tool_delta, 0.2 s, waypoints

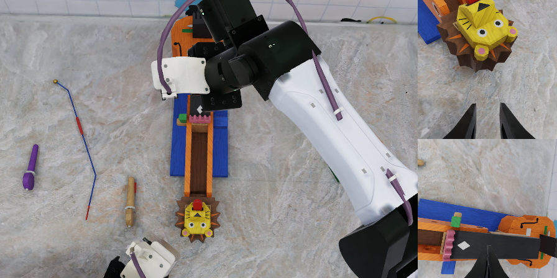R -12 622 425, -45 82 34, -15 -44 88, 0. L -55 750 163, 50 58 64, 78 1 -63, 19. Camera 841, 2 88 47, 100 -2 0

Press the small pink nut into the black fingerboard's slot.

R478462522519490503500 L500500500500500500501
